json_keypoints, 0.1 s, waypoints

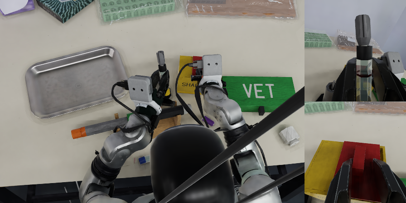R 438 -137 103, 92 -6 -39, -7 -100 0, 25. L 343 1 232, 89 -46 3, -44 -83 33, 18. Camera -104 74 908, 48 -5 -87, -11 -99 0
{"right": {"points": [327.6, -129.9, 149.0, 439.5, -114.8, 102.5, 436.5, -160.0, 102.6]}, "left": {"points": [236.5, 56.6, 229.3, 334.5, -14.5, 238.6, 351.3, 17.0, 226.2]}}

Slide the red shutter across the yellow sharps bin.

{"right": {"points": [324.5, -147.0, 149.5, 436.4, -131.3, 102.9, 433.1, -177.6, 102.4]}, "left": {"points": [236.5, 56.6, 229.1, 338.5, -7.1, 235.5, 347.4, 9.6, 228.9]}}
